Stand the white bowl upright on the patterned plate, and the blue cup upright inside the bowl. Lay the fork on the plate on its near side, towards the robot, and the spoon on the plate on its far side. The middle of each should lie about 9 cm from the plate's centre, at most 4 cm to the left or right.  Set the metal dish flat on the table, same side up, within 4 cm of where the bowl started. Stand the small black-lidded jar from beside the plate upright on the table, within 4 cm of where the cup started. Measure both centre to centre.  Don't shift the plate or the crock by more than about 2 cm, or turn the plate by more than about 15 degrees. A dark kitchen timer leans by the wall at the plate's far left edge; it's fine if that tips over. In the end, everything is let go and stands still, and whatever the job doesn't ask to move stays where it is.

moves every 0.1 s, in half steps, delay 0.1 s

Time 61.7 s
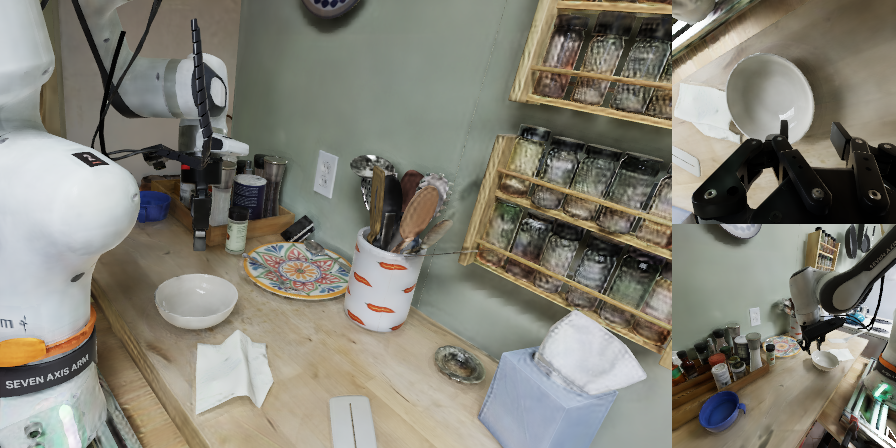C521 R452601429511594468471534589049e426466356

R498500504
R498500504
hold
hold
hold
hold
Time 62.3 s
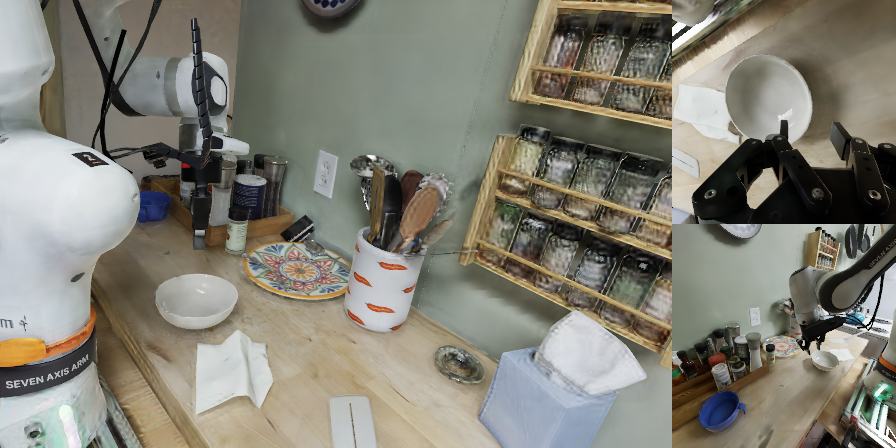C521 R452600430510594468471534590049e426466357

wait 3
R498532498498500500495
R498560496498500500495
R500578494500500500493
R504588492
R508580486
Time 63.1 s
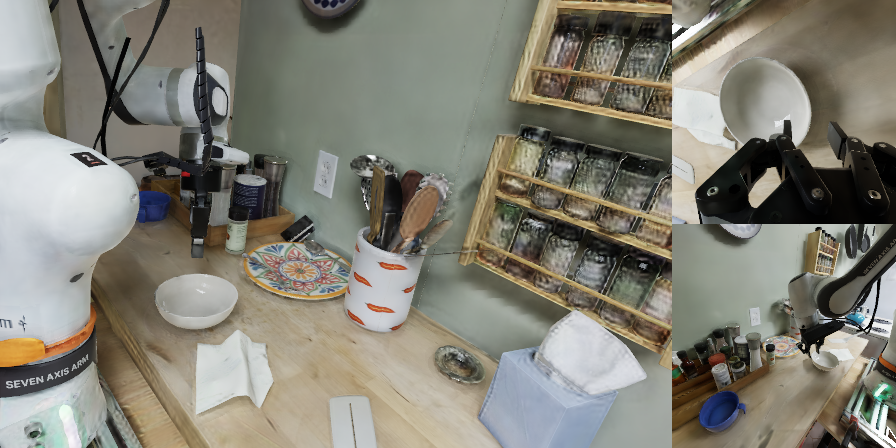C521 R451606429508594467470534589041e428467361

R510570484502500494500
R510552488502500492500
R508538490504502492500
R508526494504502492500
R508520496506502492500
